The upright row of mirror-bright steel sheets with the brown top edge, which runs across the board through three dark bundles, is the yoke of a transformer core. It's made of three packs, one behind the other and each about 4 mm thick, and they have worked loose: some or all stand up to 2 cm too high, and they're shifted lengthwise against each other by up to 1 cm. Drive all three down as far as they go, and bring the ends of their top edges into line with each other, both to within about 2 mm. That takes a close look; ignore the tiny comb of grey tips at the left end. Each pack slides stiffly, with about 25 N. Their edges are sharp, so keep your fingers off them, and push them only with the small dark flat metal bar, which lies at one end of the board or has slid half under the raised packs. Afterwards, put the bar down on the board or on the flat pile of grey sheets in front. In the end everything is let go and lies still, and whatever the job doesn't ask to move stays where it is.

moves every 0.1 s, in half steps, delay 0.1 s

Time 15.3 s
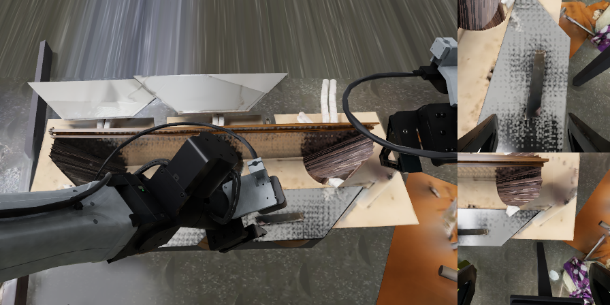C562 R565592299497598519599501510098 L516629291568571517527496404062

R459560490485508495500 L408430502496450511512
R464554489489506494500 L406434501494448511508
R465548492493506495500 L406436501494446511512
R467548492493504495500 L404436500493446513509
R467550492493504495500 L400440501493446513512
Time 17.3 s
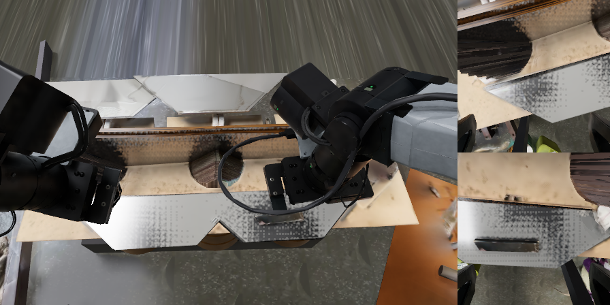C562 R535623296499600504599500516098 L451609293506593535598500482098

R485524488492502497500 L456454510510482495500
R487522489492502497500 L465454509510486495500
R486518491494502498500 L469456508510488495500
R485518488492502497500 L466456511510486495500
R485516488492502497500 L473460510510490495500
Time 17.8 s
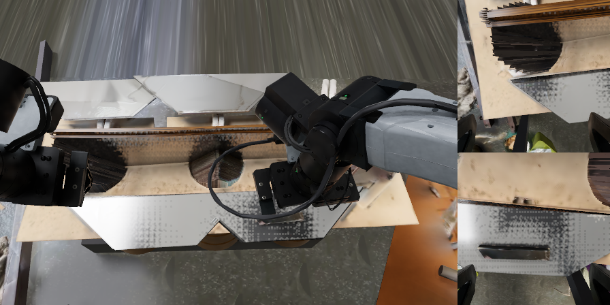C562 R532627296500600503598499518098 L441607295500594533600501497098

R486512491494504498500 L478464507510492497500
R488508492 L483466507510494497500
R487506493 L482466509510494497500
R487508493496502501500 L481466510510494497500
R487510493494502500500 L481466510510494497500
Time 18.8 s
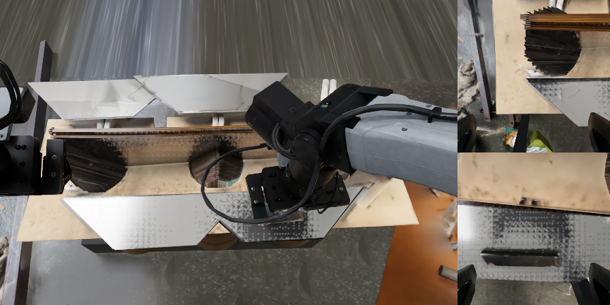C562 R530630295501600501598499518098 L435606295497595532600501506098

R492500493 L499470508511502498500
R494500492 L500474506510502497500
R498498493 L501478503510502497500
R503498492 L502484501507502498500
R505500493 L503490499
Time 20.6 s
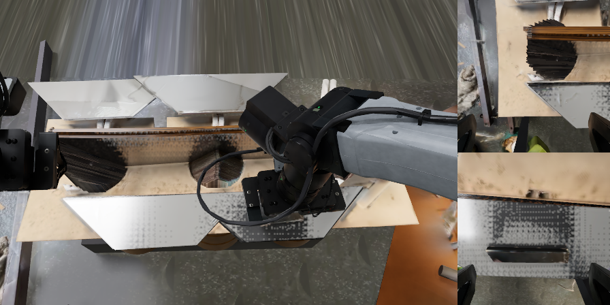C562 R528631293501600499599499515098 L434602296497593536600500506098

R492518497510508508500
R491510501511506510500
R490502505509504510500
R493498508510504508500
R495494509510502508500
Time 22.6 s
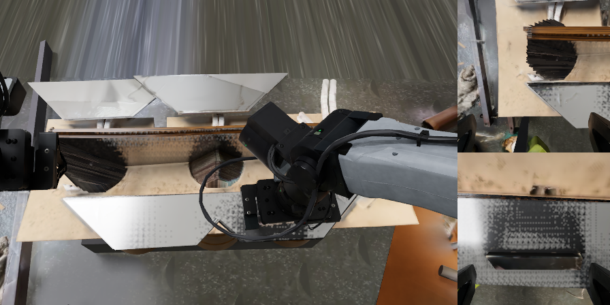C562 R527634292497600503599502512098 L434602296497593536600500506098

R502532501490502492500
R500530500492502493500
R499524502494500494500
R497516503496500494500
R498514506
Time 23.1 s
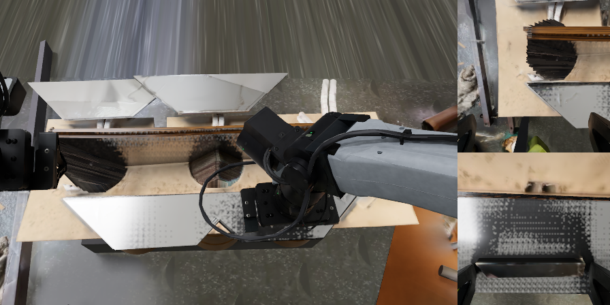C562 R528637291500600500599500511098 L434602296497593536600500506098

R498514506
R496512505
R497508503
R500508500
R503508497
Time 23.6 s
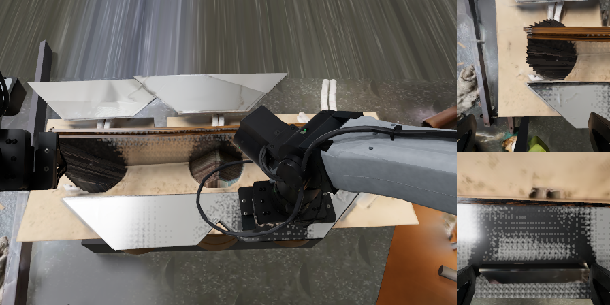C562 R527638292500600499599500511098 L434602296497593536600500506098

R505508498
R505508498
R506508496
R506508496
R506508496
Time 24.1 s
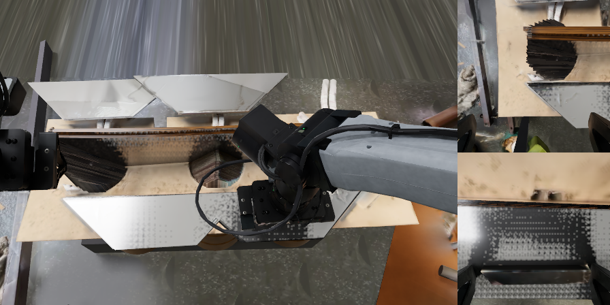C562 R526638292500600499599500511098 L434602296497593536600500506098

R506508496
R506508496
R506506496499500497460
R506506496499500497460
R506504494499500497460
R506504494499500497460
R506504496499500497460
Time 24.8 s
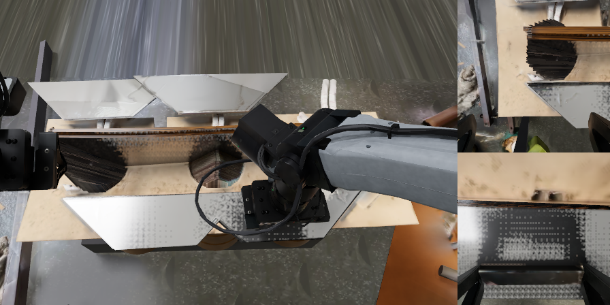C562 R526638292500600499599500511083 L434602296497593536600500506098

R508504496
R508504496
R506502496
R508482496499508497490
R508462496499514497490
R509436499498530499490
R506410502500542500490
R499390508505550504490
R499378510507554505490
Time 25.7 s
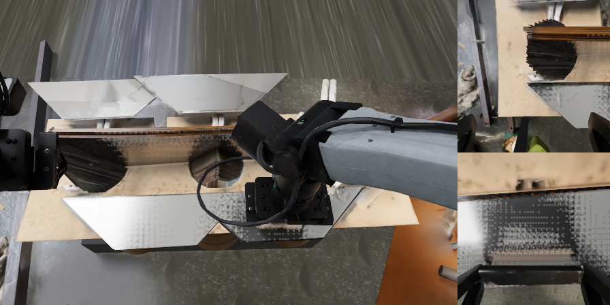C562 R527634291504600496600496499083 L434602296497593536600500506098

R507374509507556505490
R511376510507558505490
R521386514507558505490
R528394516505558504490
R534406523505558504490
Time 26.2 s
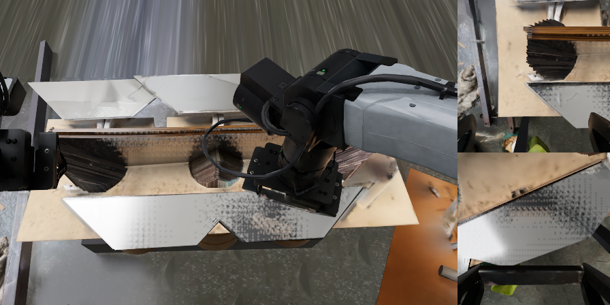C562 R527619295503600496594496466083 L434602296497593536600500506098

R537412528507558505490
R541424534507558505490
R544434539507556505490
R546442544507556505490
R547452548506554502490
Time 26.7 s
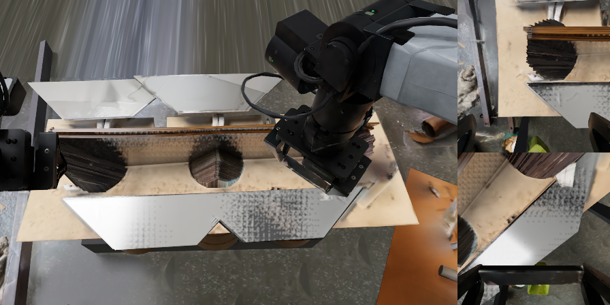C562 R535611303502600497575497434083 L434602296497593536600500506098

R546458550504554501490
R545466552502552501490
R546470550502552501490
R547468548502552501490
R545474548504554501490
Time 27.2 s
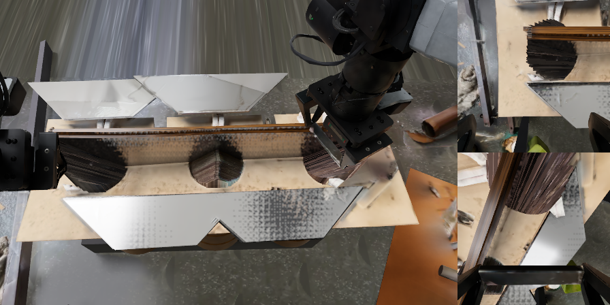C562 R544608314501600497548497413083 L434602296497593536600500506098

R545478548504554501490
R540490544504552501490
R535494540504546501490
R525492532504538501490
R514492526506528502490
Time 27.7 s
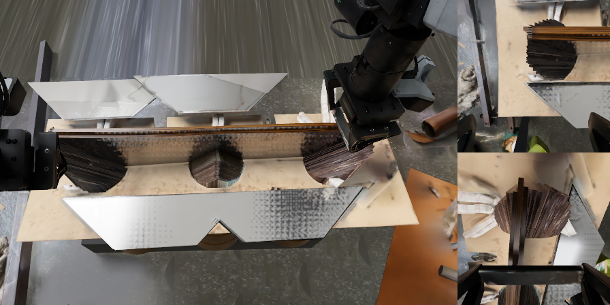C562 R552611323501600495518495402083 L434602296497593536600500506098

R507494524509520503490
R503488520509512503490
R502494518510508501490
R502500511508506503490
R502504511508504503490
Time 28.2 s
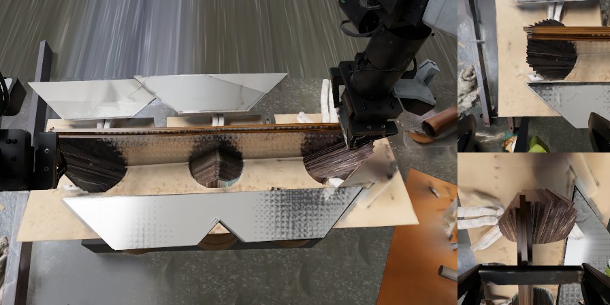C562 R554612325501600495509495401083 L434602296497593536600500506098

R502510511508504503490
R502516511508504503490
R503520510506502502490
R503520510
R501520509
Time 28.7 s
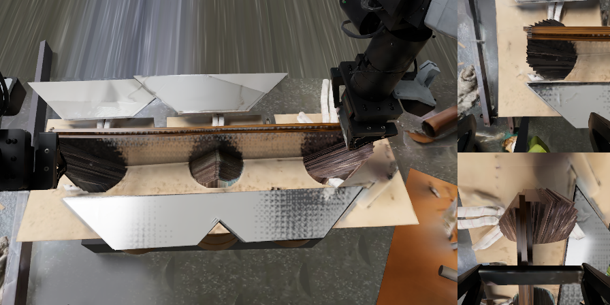C562 R554612325500600496508496400083 L434602296497593536600500506098

R504520508
R503520510
R503520510
R503520510
R503520510
R503520510
R503520510
R501520509
R503520510
R503520510
R503520510
R502542513498502499490
R502564518492502497490
R502574518491502497490
R502582518491502497490
R503600516489502496490
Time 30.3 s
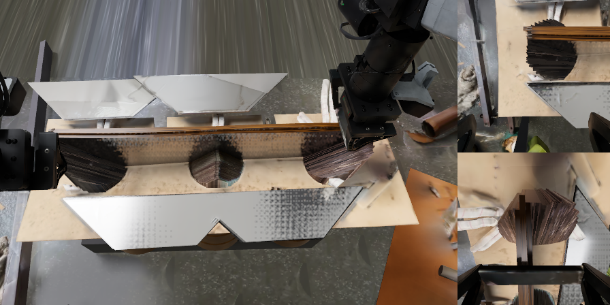C562 R554613325501600495508495400083 L434602296497593536600500506098

R501620515487502495490
R502630513485502495490
R503638516487502495490
R502656511483502494490
R502654511483502494490
R502652511485502495490
R504650512485502495490
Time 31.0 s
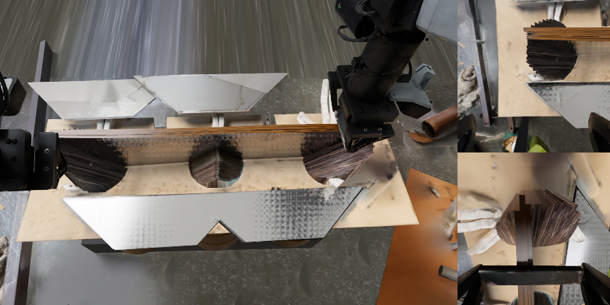C562 R554615325501600494508494401083 L434602296497593536600500506098

R502648511485502495490
R502648511485502495490
R504648512485502495490
R504648512485502495490
R502646511485502495490
R502648511485502495490
R504646512487502495490
R502648511485502495490
R502648511485502495490
R504646512485502495490
R500500500500500500490
hold
R500500500
R499506502
R500510506500502500490
R502512511504502501490
R501516515506502502490
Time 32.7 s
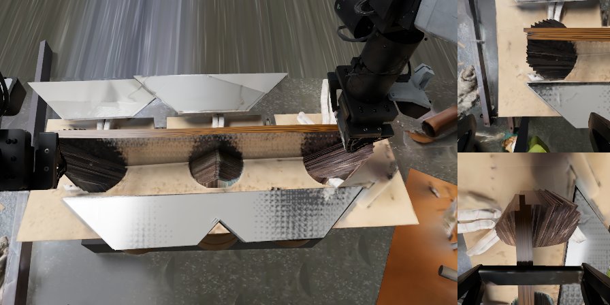C562 R554615325501600493508493401083 L434602296497593536600500506098

R502518520509504503490
R502518518509504503490
R503518516508504503490
R503518516506502502490
R503518516506502502490
R503518516506502502490
R503518516506502502490
R503518516506502502490
R503518516506504502490
R503518516506502502490
R503518516506502502490
R503518516506502502490
R503518516506502502490
R503518516506502502490
R502548518500502500490
R501576522494502498490
R502604520491502497490
R502632518487502495490
R502644518487502495490
R502640520489502496490
R502638520489502496490
R502638520489502496490
R502638520489502496490
R502638520489502496490
R502638520489502496490
R502638520489502496490
R502638520489502496490
R502658518487502495490
R503658516487502495490
R502658518487502495490
R502658518487502495490
R502658518487502495490
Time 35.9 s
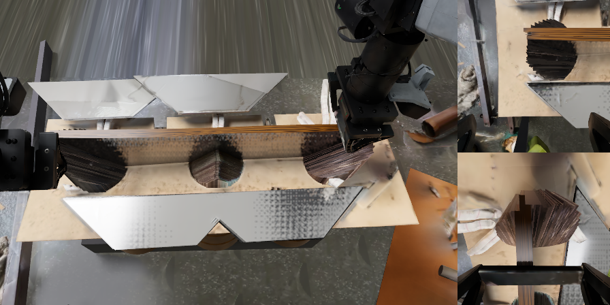C562 R554615325501600493508493401083 L434602296497593536600500506098

R502658518487502495490
R503658516487502495490
R502658518489502496490
R502658518489502496490
R503658516489502496490
R502658518489502496490
R502658518489502496490
R503658516489502496490
R503658516489502496490
R500500500500500500490
hold
R500500500
R499506502
R497496501513502500490
R496486501528502504490
R494482500543502505490
R489476500550502503490
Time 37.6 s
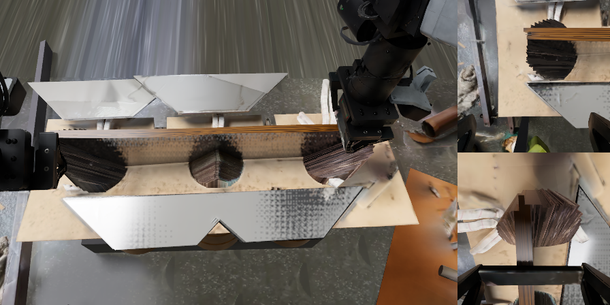C562 R554615325500600500507500400083 L434602296497593536600500506098

R485476499552502502490
R483476500556502505490
R482474504559502506490
R480472508561500507490
R478470515563500507490
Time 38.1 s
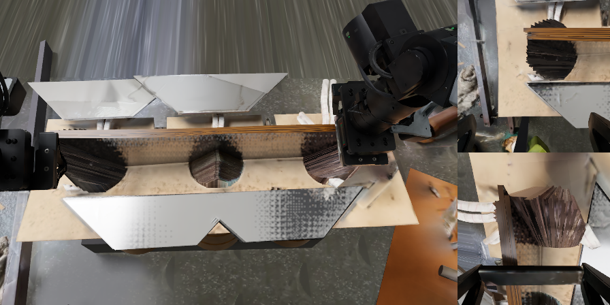C562 R552616321500596527507527404083 L434602296497593536600500506098

R475466517565500508490
R474462520567502509490
R474460520569502509490
R477458530560502511490
R481456536551502512490
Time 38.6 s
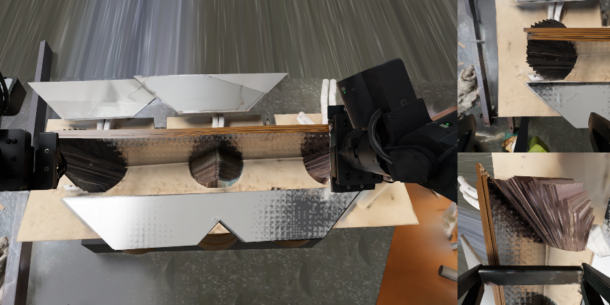C562 R550618318499584554509554416083 L434602296497593536600500506098

R483456543538502511490
R482460545532502511490
R483460547528500512490
R482464551528500512490
R479468554528500512490
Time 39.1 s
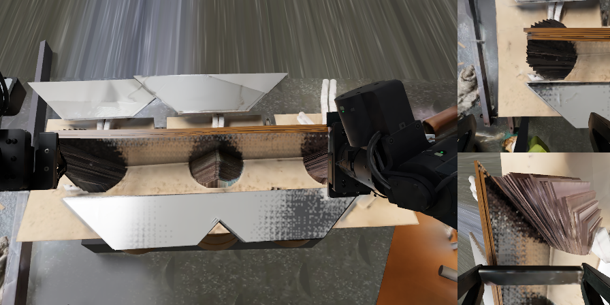C562 R550619318500580560509560421083 L434602296497593536600500506098

R478470556526500511490
R478470556526500511490
R478466556528500512490
R478464556530500513490
R478464556530500513490
R478464556530500513490
R478464556530500513490
R478464556530500513490
R478464556530500513490
R478464556528500512490
R478464556528500512490
R478464556530500513490
R478464556530500513490
R478464556528500512490
R500500500500500500490
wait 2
R499504502
R498492506508500503490
R496480511517498506490
R489462526528498510490
R483444541537498515490
R485446537532498511490
R486450533528498510490
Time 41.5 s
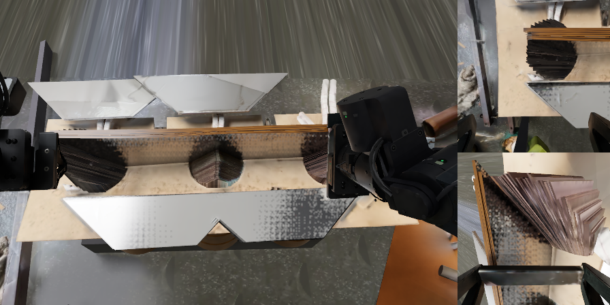C562 R550619318498578563507563423083 L434602296497593536600500506098

R486450533526498509490
R486448533526498509490
R486448533526498509490
R486448533525498509490
R486450533525498509490
R486450533526498509490
R486448533525498509490
R486448533525498509490
R486448533525498509490
R486450533525498509490
R486448533526498509490
R486448533525498509490
R486448533525498509490
R500500500500500500490
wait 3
R500480494506500502490
R501462485509498503490
R502450488513498505490
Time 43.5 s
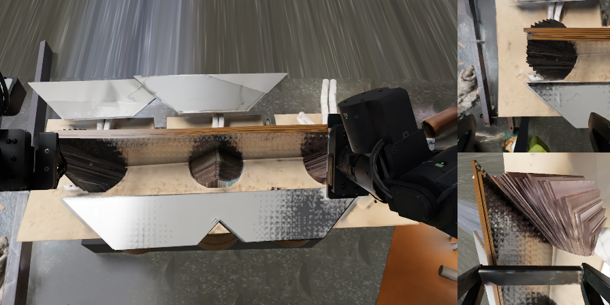C562 R550619318498577563507563423083 L434602296497593536600500506098

R501436490517500506490
R492424510523500508490
R488424523525500509490
R488428534527500507490
R486426540529500508490
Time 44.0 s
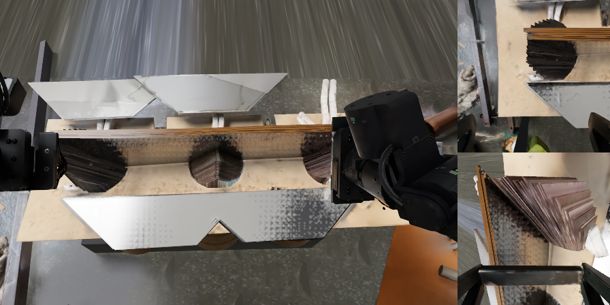C562 R550617316498577563508563423083 L434602296497593536600500506098

R486426540529500508490
R487432544529502508490
R487438544529500508490
R487440544527500507490
R487446542525500509490
R489452538523500508490
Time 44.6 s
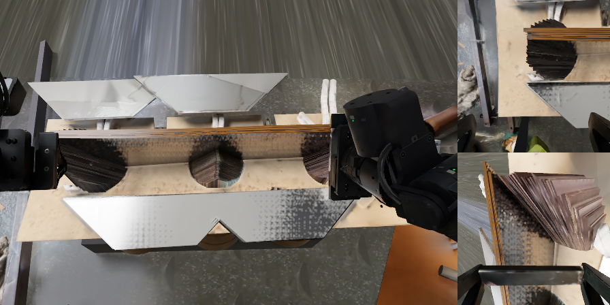C562 R549617317497576565507565424083 L434602296497593536600500506098

R487456538523500508490
R489454536523500508490
R491452533523500508490
R492450529523500508490
R493450527521500505490
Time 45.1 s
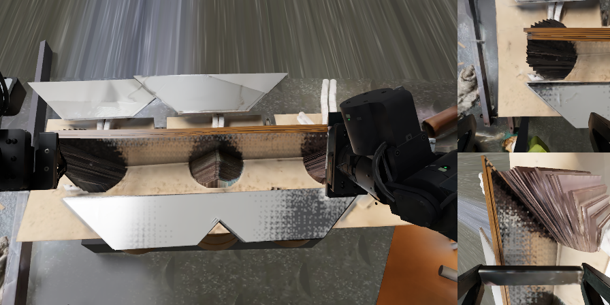C562 R549618319497575566506566425083 L434602296497593536600500506098

R493452525521500505490
R493452525521500505490
R494456523520500505490
R498462518516498503490
R498468512512498502490
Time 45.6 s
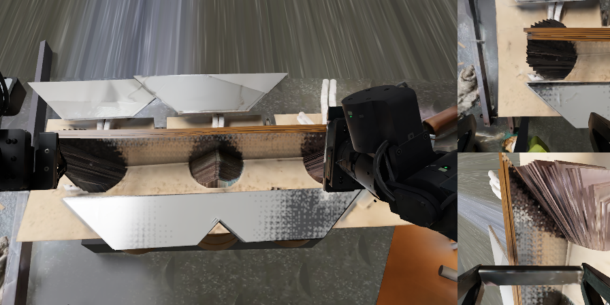C562 R548615321495572570505570429083 L434602296497593536600500506098

R500476506508500503490
R499488504
R499496502
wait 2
R498502506498500499490
R499506510496500499490
R497510514
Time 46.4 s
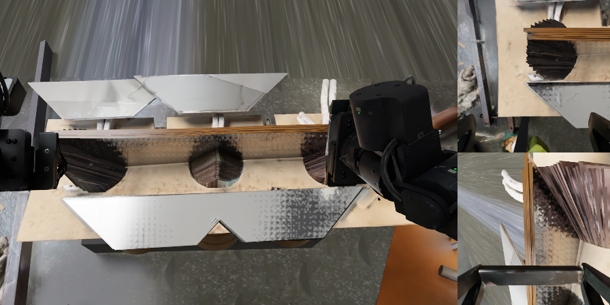C562 R548612322494568573504573432083 L434602296497593536600500506098

R497518514492500497490
R497528514489498496490
R495528513489498496490
R495546496482496496490
R493566478478492496490
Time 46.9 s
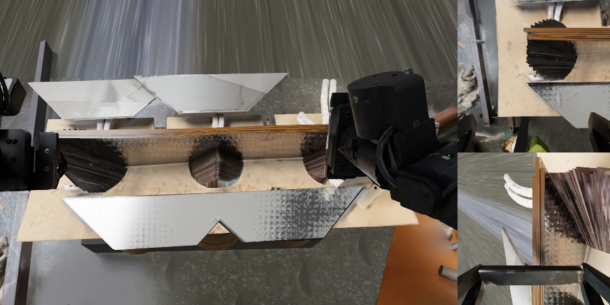C562 R549613325497569572504572431083 L434602296497593536600500506098

R495578471473492497490
R496592464467490497490
R497602461463490496490
R499612455462490495490
R500630445453488494490
R501642437449488495490
R501642437449488495490
R501636437451488495490
R501634437451488495490
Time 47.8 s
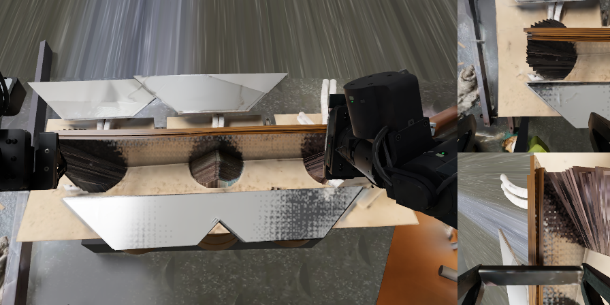C562 R548614325497570571505571430083 L434602296497593536600500506098

R501634437451488495490
R501634437451488495490
R501634437451488495490
R501634437451488495490
R501634437451488495490
R501634437451488495490
R501634437451488495490
R501634437451488495490
R501634437451488495490
R501634437451488495490
R500500500500500500490
hold
R499504502
R497504501
R496516499492498499490
R496530494488496498490
R496556486480494497490
R495582477472492496490
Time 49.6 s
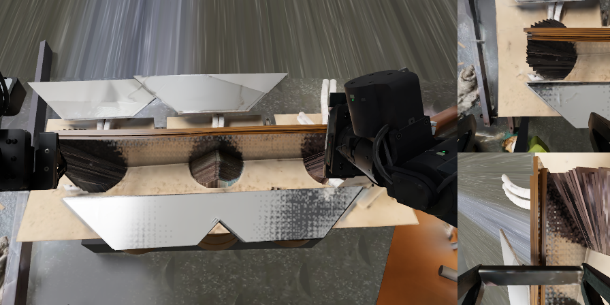C562 R549613326497570571505571430083 L434602296497593536600500506098

R496606464461490497490
R497628454455488497490
R497624454455488497490
R498640444450488497490
R498640444450488497490
R498638444451488495490
R498638444451488495490
R498638444451488495490
R498638444451488495490
R498638444451488495490
R498638444451488495490
R498638444451488495490
R498638444451488495490
R498638444451488495490
R498638444451488495490
R498638444451488495490
R498638444451488495490
R500500500500500500490
hold
R499500504
R497504503
R501518503492500497490
R506532500491502497490
R515556493487502493490
R520576486484502490490
R522576486493502491490
R524578485501502490490
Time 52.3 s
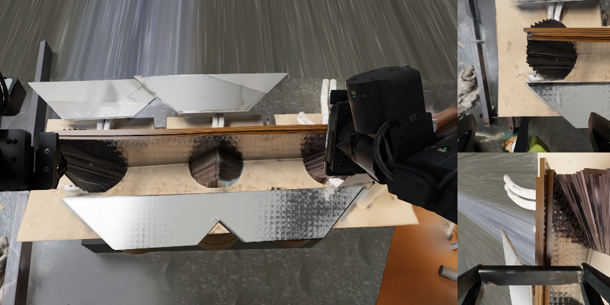C562 R549613326497569572504572431083 L434602296497593536600500506098

R524574485510504491490
R524572487512504489490
R523566489512504489490
R524562493512504489490
R526568492507504487490
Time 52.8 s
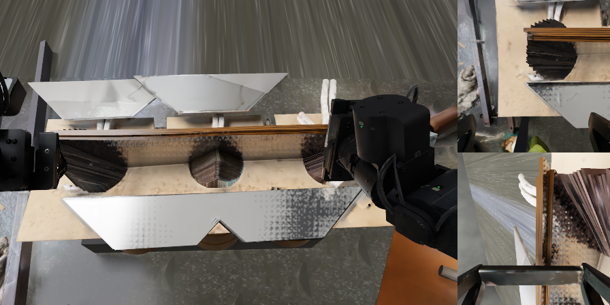C562 R549613326495556583503583444083 L434602296497593536600500506098

R529576491501506485490
R537602479483506481490
R544622471468506476490
R547628470462506476490
R550640460454506473490
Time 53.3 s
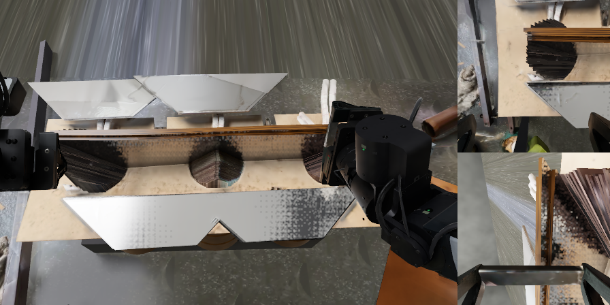C562 R549613325495548588503588453083 L434602296497593536600500506098

R550640460454506473490
R550640460454506473490
R550640460454506473490
R550640460454506473490
R550640460454506473490
R550640460454506473490
R550640460454506473490
R550640460454506473490
R550640460454506473490
R550640460454506473490
R550640460454506473490
R550640460454506473490
R550640460454506473490
R500500500500500500490
hold
R501500504
R501504504
R506508508497502497490
R510512514499504497490
R514518514503506497490
R518526515510508495490
R524544511510508491490
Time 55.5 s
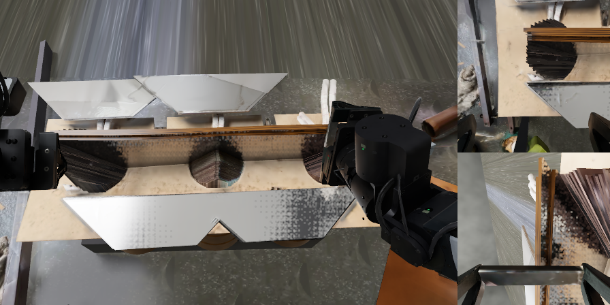C562 R549613325495547588504588453083 L434602296497593536600500506098

R530560506508508488490
R535582497493506483490
R541602491478506477490
R546618484467508473490
R548620485464508475490
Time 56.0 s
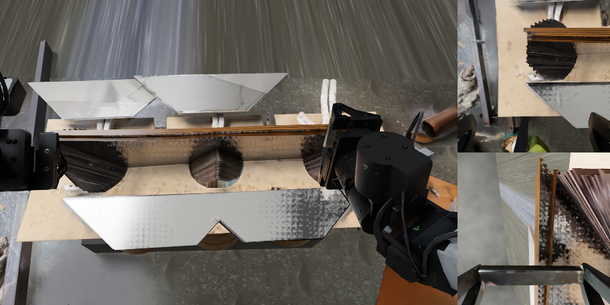C562 R549613325495539592504592461083 L434602296497593536600500506098

R552630478457508472490
R554640472454506469490
R554640472454506469490
R554638474453506471490
R554638474453506471490
R554638474455506471490
R554638474455506471490
R554638474455506471490
R554638474453506471490
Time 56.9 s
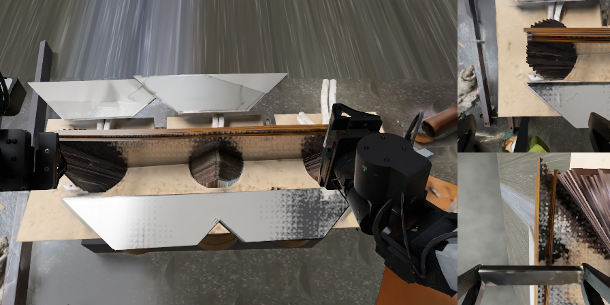C562 R549613325495538592504592462083 L434602296497593536600500506098

R554638474453506471490
R554638474453506471490
R554638474453506471490
R554638474453506471490
R554638474453506471490
R554636474455506471490
R500500500500500500490
hold
R501504503
R501506503
R503498486492500497490
R503492467488498498490
R505484462479498499490
R506488464470498500490
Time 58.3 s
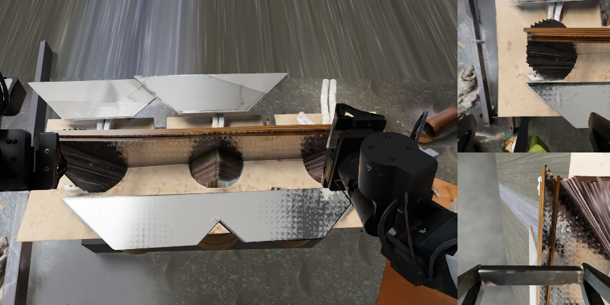C562 R550611323496539592504592461083 L434602296497593536600500506098

R504502472455498497490
R503520473443498495490
R501530473434494494490
R506534470432496495490
R507542468427494496490
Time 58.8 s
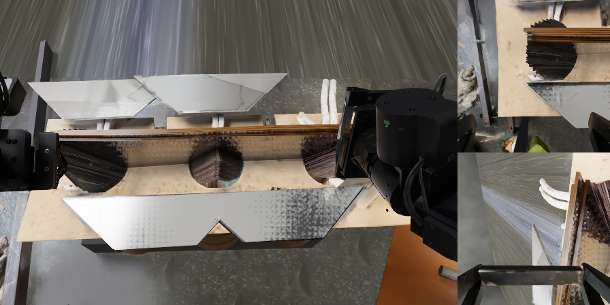C562 R551601323497554584505584447083 L434602296497593536600500506098

R503550467425494497490
R503554467423494496490
R502550465424494499490
R501548466424496499490
R502546465426496499490
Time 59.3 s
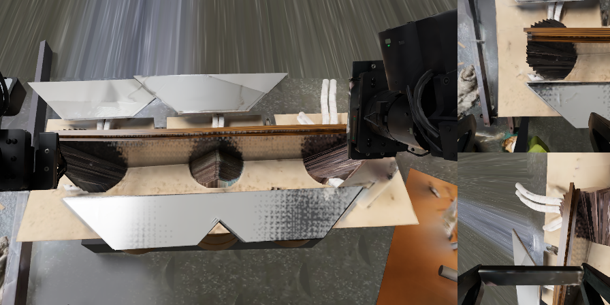C562 R552599326499577563506563423083 L434602296497593536600500506098

R502548465424496499490
R503548463424496499490
R504546463424496499490
R503546461424496499490
R503546456422496498490
